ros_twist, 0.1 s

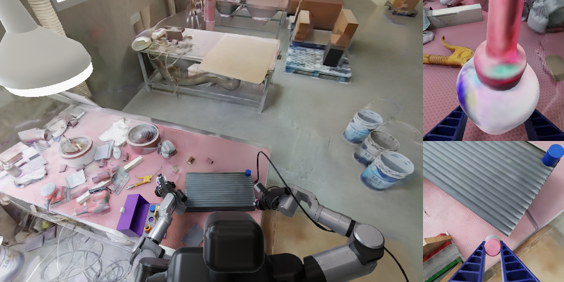R 385 -236 216, 42 32 -85, 60 -80 0, 20. L 577 336 66, 74 45 -50, 52 -86 0, 64. Camera -73 43 1234, 66 -3 -75, -2 -100 2

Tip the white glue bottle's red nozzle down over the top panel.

right_twist: {linear: {x: 0.000, y: 0.000, z: 0.000}, angular: {x: 0.00, y: 0.00, z: 0.00}}
right_gripper: {position: 0.005}
left_twist: {linear: {x: 0.002, y: 0.006, z: -0.026}, angular: {x: 0.00, y: 0.00, z: 0.00}}
left_gripper: {position: 0.045}
